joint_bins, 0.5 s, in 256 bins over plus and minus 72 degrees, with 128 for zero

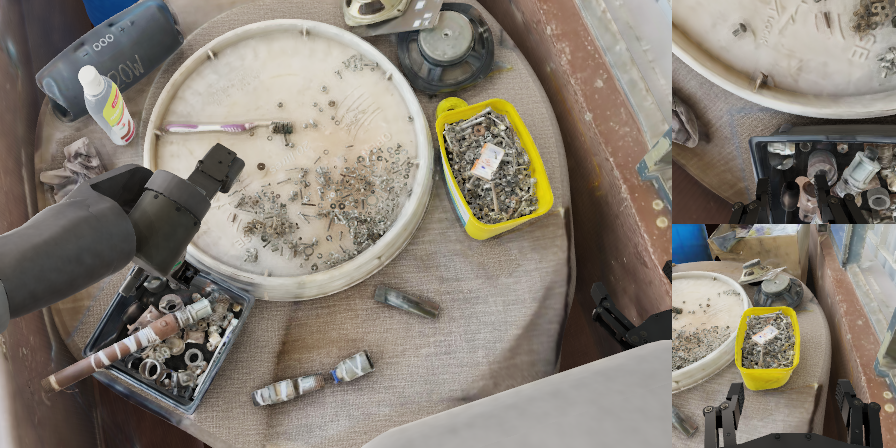R joints -84 10 7 -136 11 -18 -2, 212 -267 222, 95 1 -31, 1 -100 0, 72. L joints -92 32 129 -96 -115 50 35, 408 210 83, 17 17 -97, -70 -67 -25, 35. Camera 124 73 915, 32 -9 -94, -28 -96 0

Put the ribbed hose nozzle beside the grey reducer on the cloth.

128 128 128 128 128 128 128 255 132 127 128 132 130 126 128 120
